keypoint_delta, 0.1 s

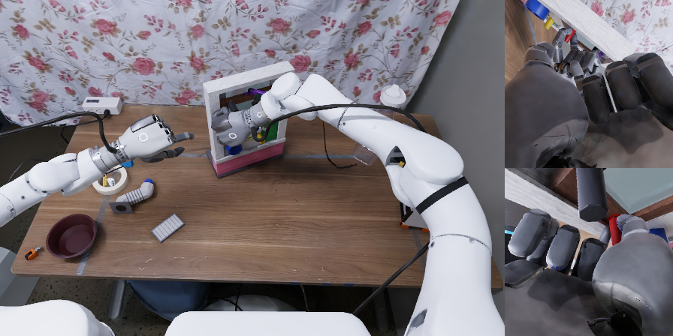R -62 715 675, -26 51 82, 87 -24 43, 13, tips -35 -156 229, -33 -176 231, -13 -144 135, 8 -147 132, 29 -154 129. L -169 668 569, 39 63 67, 59 -73 34, 30, tips -60 146 225, -60 185 225, -25 147 126, -5 153 128, 13 161 121. Camera 968, 1 81 59, 100 -2 0

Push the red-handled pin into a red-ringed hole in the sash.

R500499501477506489522494511t494510504i496489503m500500500 L500500500503496502497503499t500500500i500499500
